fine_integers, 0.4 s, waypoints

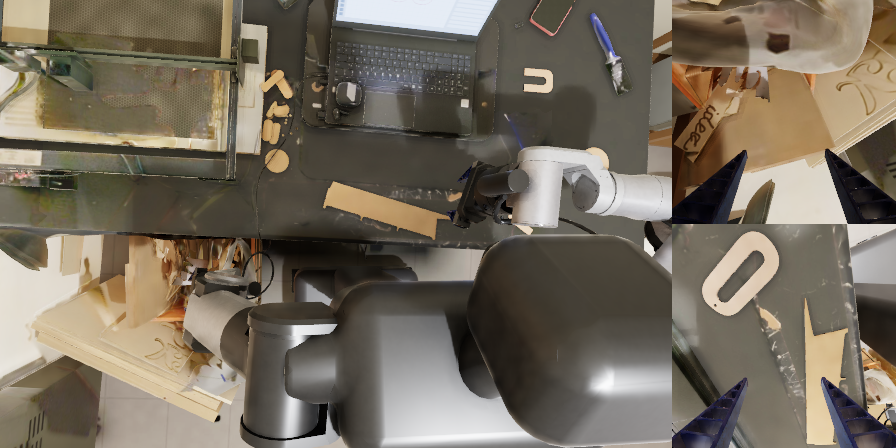R 226 -149 105, 0 0 -100, -94 34 0, 74. L -35 524 -237, -15 51 -85, -97 8 22, 79. Camera 159 202 992, 1 -9 -100, 0 -100 9
22564,-14858,10495,-17991,25739,-53,7365,-3532,52398,-23733,-18478,21215,7390,7912

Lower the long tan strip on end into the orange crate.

24929,-29853,14316,-17016,26328,9,7452,-3528,52394,-23736,-18488,21208,7388,7976
